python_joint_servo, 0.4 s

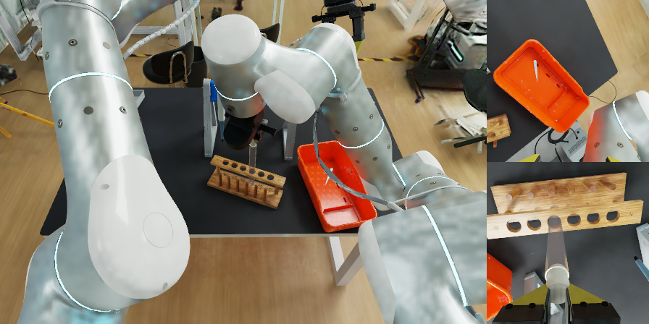R joints -31 47 -8 129 -140 -52 -10, 641 -20 233, 32 -16 -94, 50 87 2, 13. L joints 140 29 -46 70 41 -12 -111, 700 -226 451, -42 -22 -88, -48 -77 42, 41. Camera 60 27 839, 63 -2 -77, -2 -100 1
right.servo_j([-0.541, 0.819, -0.137, 2.259, -2.452, -0.915, -0.178])
right.gripper.move(0.013)
left.servo_j([2.440, 0.511, -0.801, 1.215, 0.718, -0.206, -1.937])
left.gripper.move(0.041)

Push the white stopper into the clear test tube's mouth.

right.servo_j([-0.545, 0.831, -0.144, 2.263, -2.456, -0.904, -0.180])
right.gripper.move(0.011)
left.gripper.move(0.043)
